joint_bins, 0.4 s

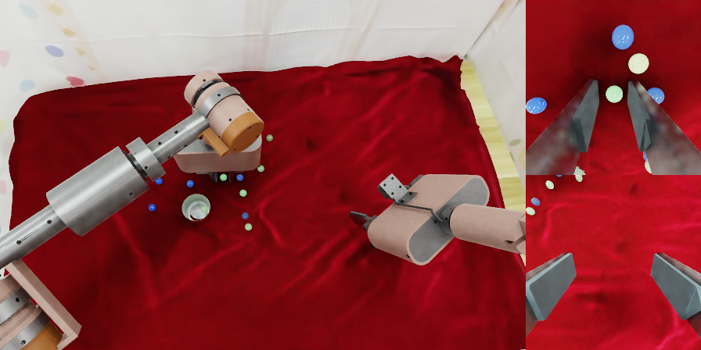R joints 116 -88 -108 -105 19 100 -11, 433 -142 113, 40 30 -87, 61 -79 1, 67. L joints -130 -99 148 -60 -29 91 -54, 533 113 14, 0 0 -100, 1 -100 0, 24. Camera 258 61 695, 37 -4 -93, -4 -100 2

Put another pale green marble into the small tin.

128 128 128 128 128 128 128 221 128 128 128 126 128 129 127 27
